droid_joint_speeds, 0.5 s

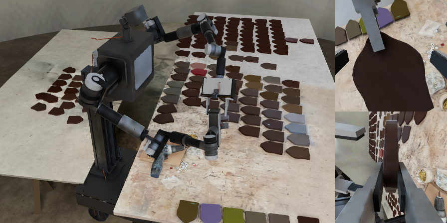R joints 153 -93 -52 -62 44 134 4, 563 -232 320, -8 92 -37, 18 -35 -92, 11. L joints -27 105 20 -56 -139 49 43, 546 -199 343, 11 -59 -80, -96 14 -23, 82. Camera 792 -1535 1267, -28 77 -56, 94 34 0

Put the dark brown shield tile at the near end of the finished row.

[-0.39, 0.67, 0.00, 0.40, 0.06, 0.07, -0.62, 1.00, 0.00, 0.00, 0.00, 0.00, 0.00, 0.00, 0.00, 0.00]
